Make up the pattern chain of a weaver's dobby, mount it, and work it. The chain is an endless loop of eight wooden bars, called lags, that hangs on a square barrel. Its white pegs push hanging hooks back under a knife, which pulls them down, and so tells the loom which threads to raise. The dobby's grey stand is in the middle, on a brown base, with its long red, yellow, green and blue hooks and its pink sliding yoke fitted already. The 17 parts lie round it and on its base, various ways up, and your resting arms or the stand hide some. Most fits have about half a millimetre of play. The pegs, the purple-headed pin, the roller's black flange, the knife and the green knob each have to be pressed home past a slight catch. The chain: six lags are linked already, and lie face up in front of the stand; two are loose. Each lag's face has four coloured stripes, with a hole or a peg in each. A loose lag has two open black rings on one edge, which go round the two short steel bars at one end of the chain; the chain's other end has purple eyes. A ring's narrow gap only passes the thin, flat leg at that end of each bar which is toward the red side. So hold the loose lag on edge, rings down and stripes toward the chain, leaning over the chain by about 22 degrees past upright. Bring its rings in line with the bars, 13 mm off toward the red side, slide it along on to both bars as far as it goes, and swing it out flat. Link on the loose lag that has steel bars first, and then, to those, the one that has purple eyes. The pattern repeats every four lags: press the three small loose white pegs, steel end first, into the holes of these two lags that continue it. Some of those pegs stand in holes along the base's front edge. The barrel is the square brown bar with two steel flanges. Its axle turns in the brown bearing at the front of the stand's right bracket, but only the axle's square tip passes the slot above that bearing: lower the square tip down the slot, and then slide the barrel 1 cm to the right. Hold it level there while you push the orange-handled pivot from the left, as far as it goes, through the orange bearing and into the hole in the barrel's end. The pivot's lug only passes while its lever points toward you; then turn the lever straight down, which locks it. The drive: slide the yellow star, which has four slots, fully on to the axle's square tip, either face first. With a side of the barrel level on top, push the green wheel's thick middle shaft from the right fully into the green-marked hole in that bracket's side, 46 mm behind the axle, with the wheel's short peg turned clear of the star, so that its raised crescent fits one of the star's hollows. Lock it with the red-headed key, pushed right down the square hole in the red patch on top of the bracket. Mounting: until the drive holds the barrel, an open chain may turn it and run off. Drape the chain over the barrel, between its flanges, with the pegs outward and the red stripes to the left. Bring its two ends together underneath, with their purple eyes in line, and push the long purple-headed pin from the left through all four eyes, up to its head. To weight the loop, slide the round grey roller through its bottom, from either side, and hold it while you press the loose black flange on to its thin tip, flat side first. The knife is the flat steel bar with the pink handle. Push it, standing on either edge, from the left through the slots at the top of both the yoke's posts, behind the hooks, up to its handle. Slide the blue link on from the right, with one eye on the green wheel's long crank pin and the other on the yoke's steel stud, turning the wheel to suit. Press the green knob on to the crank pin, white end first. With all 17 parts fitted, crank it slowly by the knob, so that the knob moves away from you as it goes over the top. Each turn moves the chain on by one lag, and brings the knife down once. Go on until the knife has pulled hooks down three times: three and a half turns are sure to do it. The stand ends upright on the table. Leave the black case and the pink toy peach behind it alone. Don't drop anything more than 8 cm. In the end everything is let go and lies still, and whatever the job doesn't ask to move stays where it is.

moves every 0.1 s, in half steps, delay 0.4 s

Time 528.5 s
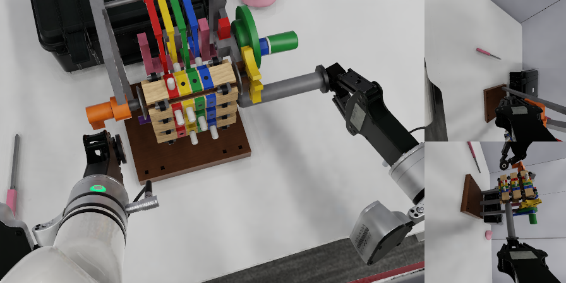C570 R537660337447516583495401516017e613605256 L469661310490578561477438575019e441607224

R495502496
R493500496
R492500498
R494502498
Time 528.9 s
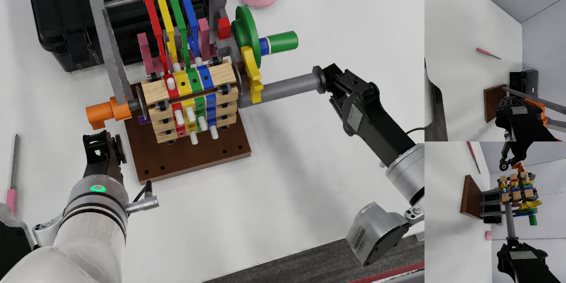C570 R537660337447516583495401516017e612606255 L469661310490578561477438575019e441607224

R494502498
R495500496
R495500496
R494500498
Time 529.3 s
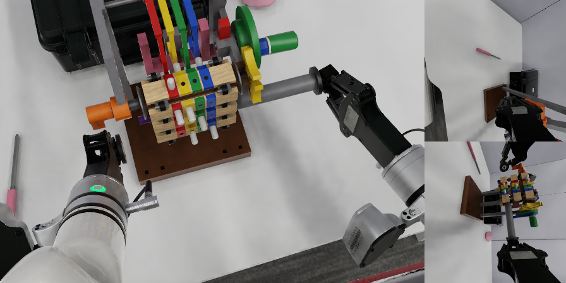C570 R535660336447516583495401516017e612606255 L469661310490578561477438575019e441607224

R494502498
R497502497
R497500497
R494500498
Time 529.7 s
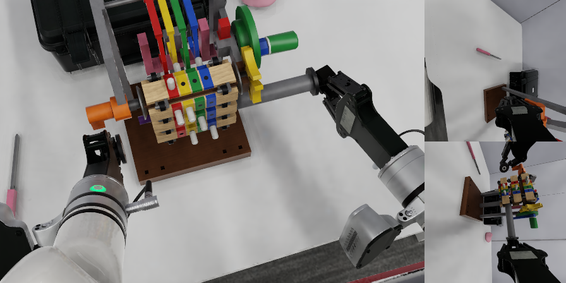C570 R534660336447516583495401516017e611606255 L469661310490578561477438575019e441607224

R493502496
R493500496
R494500498
hold
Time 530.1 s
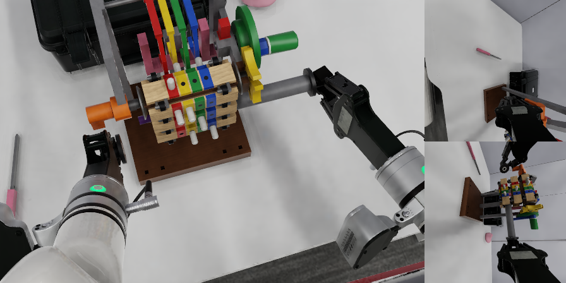C570 R533660336447516583495401516017e611607255 L469661310490578561477438575019e441607224

hold
hold
hold
hold
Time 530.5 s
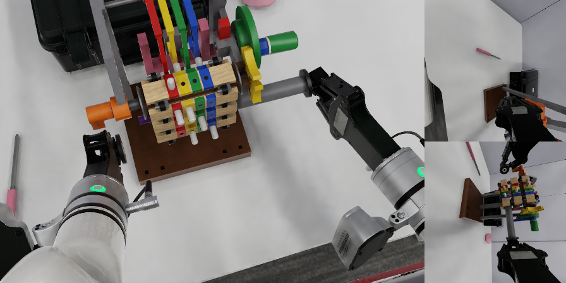C570 R532660335447516583495401516017e610607255 L469661310490578561477438575019e441607224

R489500495
R477500492
R479500492
R479500494
R477502493
R479502492
R479500492 Le492494508
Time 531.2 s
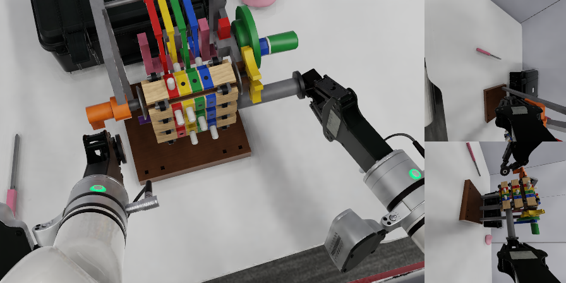C570 R530660335447516583495401516017e608608254 L469661310490578561477438575019e441607224

R476500491 Le491494510
R479500492
R479502492
R475502493
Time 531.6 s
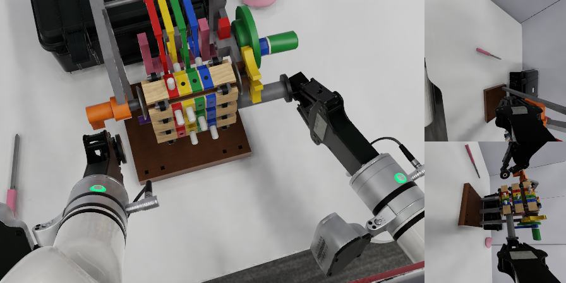C570 R526660334447516583495401516017e606609253 L469661310490578561477438575019e440607224

R477500493
R477498493
R477500493e487504509
R477498493499498502490e489502509
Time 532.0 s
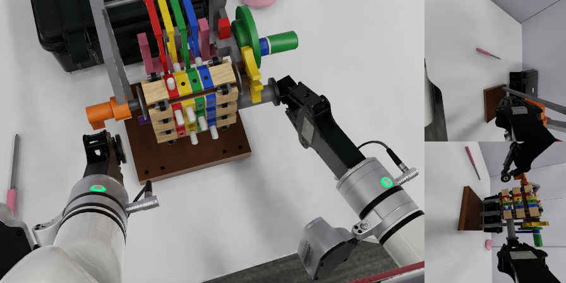C570 R522660332447517583495401516017e603610253 L469661310490578561477438575019e439606225

R481498495
R483498495
R479498494
R483498495
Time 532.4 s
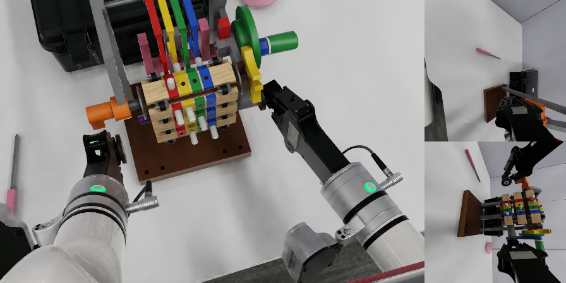C570 R517660331447517583495402517017e600611253 L469661310490578561477438575019e439606225

R487498494
R487498494
R488500492
R490500493 Le494496507
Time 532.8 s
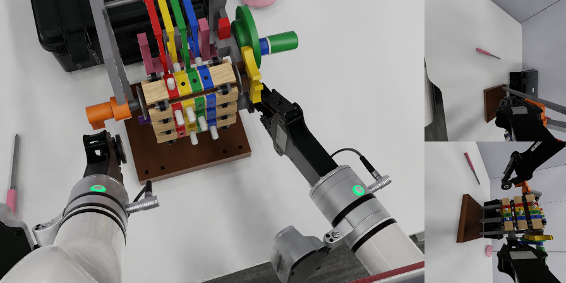C570 R514660330446517583496402517017e598612253 L469661310490578561477438575019e439606225

R493498494 Le493496509
R498500493 L504500501
R501500490 L506500502
R501500490 L508500502
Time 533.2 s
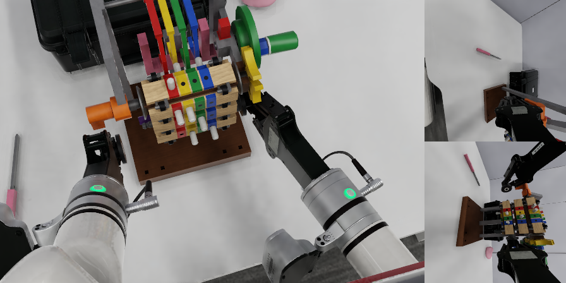C570 R512660329446516583496402517017e596612252 L469661310490578561477438575019e439606225

R502500492 L507500504499500502490
R502498492 L507502504
R500498492 L507500504
R502500494 L504500501
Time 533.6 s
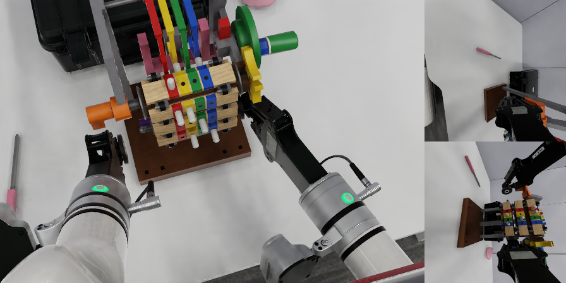C570 R511660328446516583496402517017e595612251 L470661310490578561477438575019e439606226

R502500494 L505500504
R502500492 L505502504e497496512
R502500492 L505500504e496494513
R502500492 L504500501498502501490
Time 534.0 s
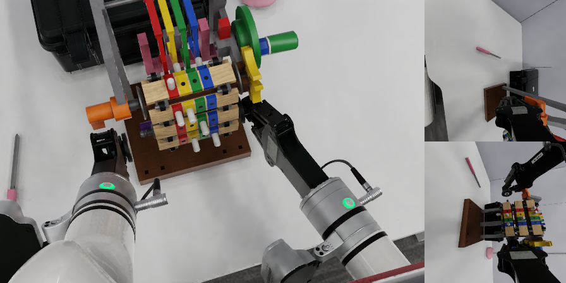C570 R511660326446516583496402517017e596612251 L471661311489579561478438576019e440606228

R502500492 L504502501
R502500492 L505502504
R502500492 L506502502
R502500494 L506500502
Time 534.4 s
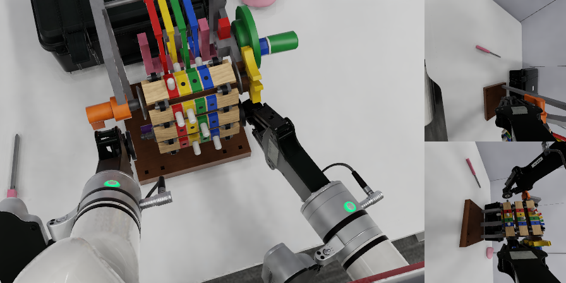C570 R512660325446516583496402517017e596612250 L472661311489579561478438576019e440606229

R501500496
hold
hold
hold
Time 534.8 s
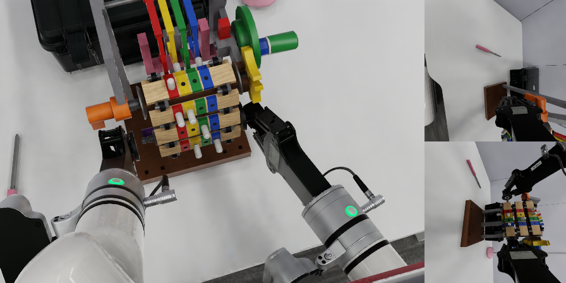C570 R512660324446516583496402517017e596612249 L473661311490579560478439576019e440606230

L499500504
L501500504
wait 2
L501500502
L505500504
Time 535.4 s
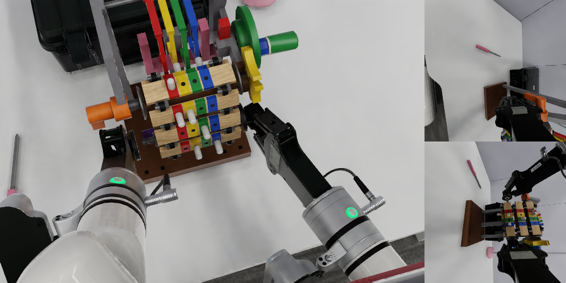C570 R512660324446516583496401517017e596612249 L473661312489579560479439576019e441606231

L508500502
L506500502
Le493494510
L501498502e490492512
hold
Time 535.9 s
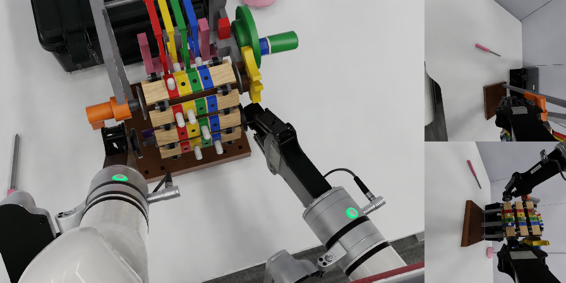C570 R512660324446516583496401517017e596612249 L474661312489579560478439576019e441606232

L500500500
L502502499
L503502497
L503502497
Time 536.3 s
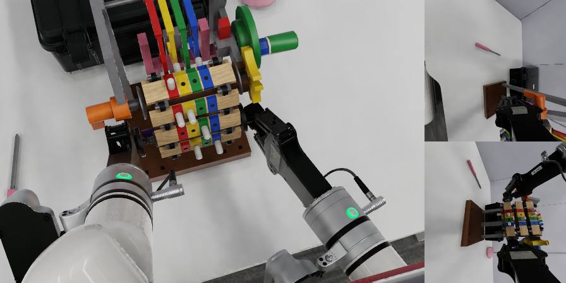C570 R512660324446516583496401517017e596612249 L475661313489579560478439576019e441606233

L502502501
L501502502e491492510
L501498504e490492512
L499496502
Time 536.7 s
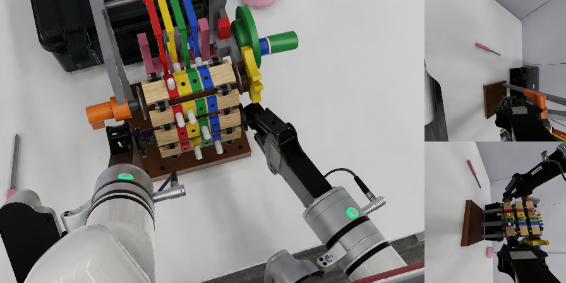C570 R512660324446516583496401517017e596612249 L475661312489579560479439576019e441605234

L500498500
L501500498
hold
L502502499
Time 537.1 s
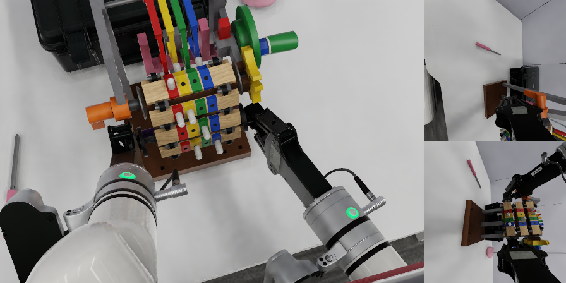C570 R512660324446516583496401517017e596612249 L476661313489579560478439576019e441605235

L502502501
L501500502e493494509
L503500503e493492510
L504500501
L504500501
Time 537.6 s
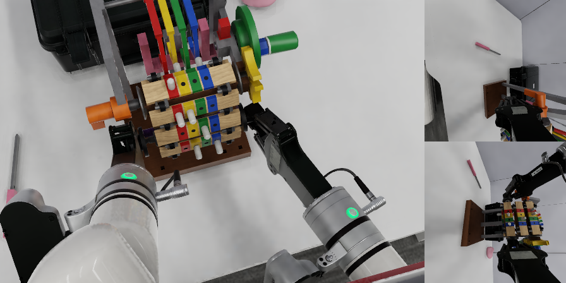C570 R512660324446516583496401517017e596612249 L476661313489579560479439576019e441605235

L504500501
L506500502
L506500502
L508498502
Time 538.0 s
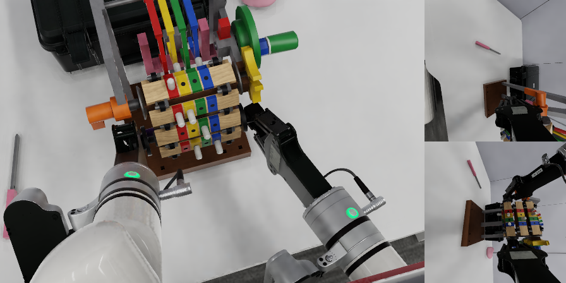C570 R512660324446516583496401517017e596612249 L477661313489579560478439576019e441604237

L510498503
L510500503e496494513
L510500503e496492513
L506500502
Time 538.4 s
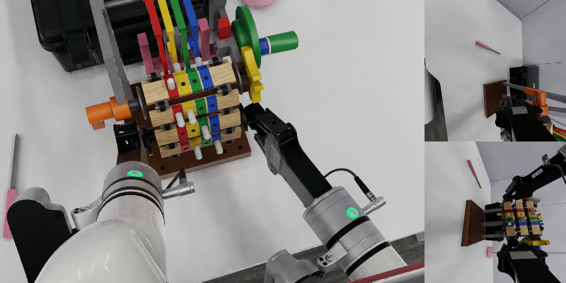C570 R512660324446516583496401517017e596612249 L477661313489579560478439576019e441604238

L506500502
L508498502
L510498501
L510498501
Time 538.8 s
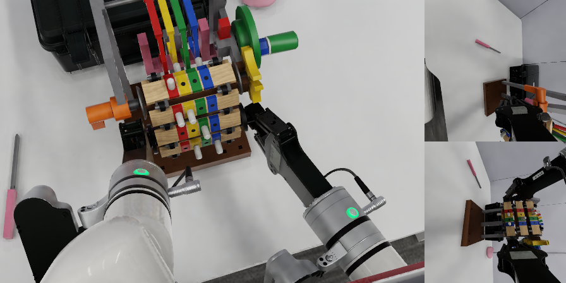C570 R512660324446516583496401517017e596612249 L479661314489579560478439576019e442604239

L512498503e497492512
L512498503e495492511
L510500501
L510500501
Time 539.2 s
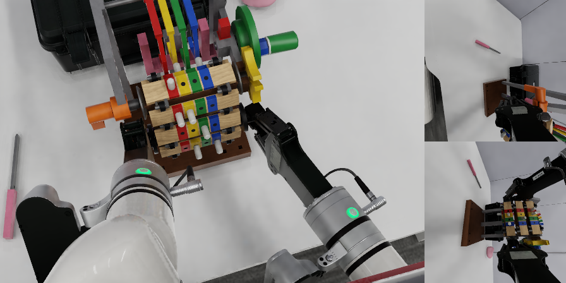C570 R512660324446516583496401517017e596612249 L479661314488579560479439576019e442603240

L510500501
L510500501
L510500501
L510500501
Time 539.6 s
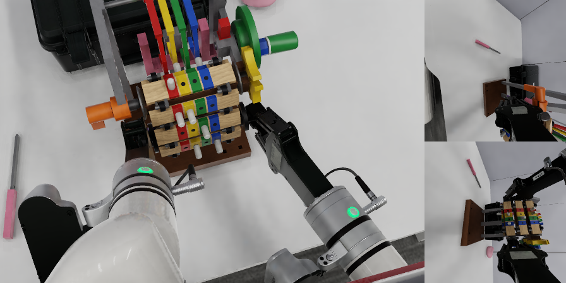C570 R513660324447516583496401517017e596612249 L479661314488579560478439576019e442603242

L510500501
L508500500
L504498499
L502498499
L501498498
L500498500
L498500499
L496500499
L494498498
L496498499
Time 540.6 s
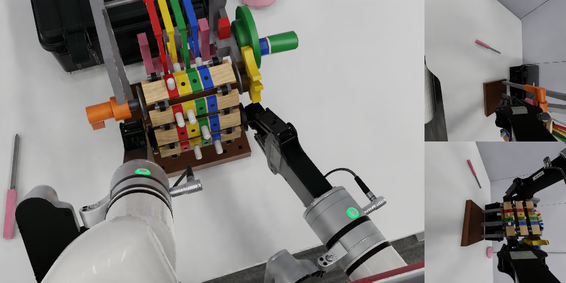C570 R512660324446516583496401516017e596612249 L479661314489579560478439576019e441602241

hold
Le495494505
Le495494505
hold
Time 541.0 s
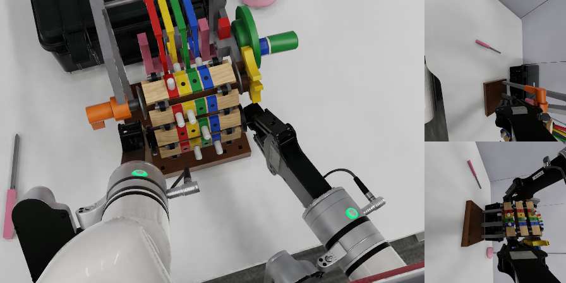C570 R512660324446516583496401517017e596612249 L478661313489579560478439576019e440602241

hold
hold
L496500501
L494500500
